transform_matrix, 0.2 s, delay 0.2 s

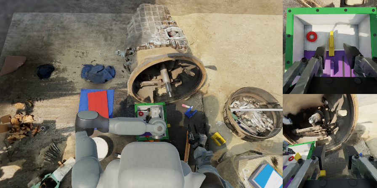R 335 -265 285, 94 14 -32, 7 -97 -21, 34. L 424 -34 194, 47 6 -88, 7 -100 -3, 34. Camera 7 17 1583, 38 1 -93, 2 -100 -1
right matrix: 0.339 0.073 0.938 0.335 -0.174 -0.975 0.138 -0.265 0.925 -0.210 -0.317 0.285; gripper: 0.034
left matrix: 0.880 0.072 0.470 0.424 0.049 -0.997 0.061 -0.034 0.472 -0.030 -0.881 0.194; gripper: 0.034

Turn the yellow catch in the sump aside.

right matrix: 0.339 0.073 0.938 0.335 -0.174 -0.975 0.139 -0.265 0.925 -0.210 -0.318 0.286
left matrix: 0.879 0.070 0.472 0.427 0.047 -0.997 0.060 -0.034 0.475 -0.031 -0.879 0.191
